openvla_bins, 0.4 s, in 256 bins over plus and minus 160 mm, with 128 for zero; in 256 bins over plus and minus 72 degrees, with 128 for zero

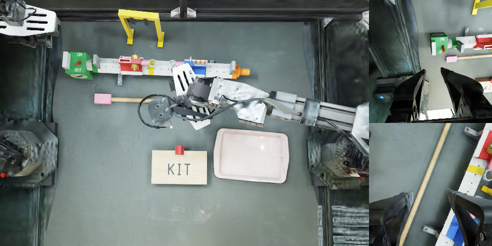R -19 -63 769, -39 -2 92, -34 -93 -16, 46. L -341 -188 698, -1 11 99, 100 5 0, 27. Camera 897, 1 -10 -99

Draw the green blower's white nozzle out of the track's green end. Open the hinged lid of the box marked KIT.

127 172 131 111 136 79 197 129 128 129 128 128 128 116
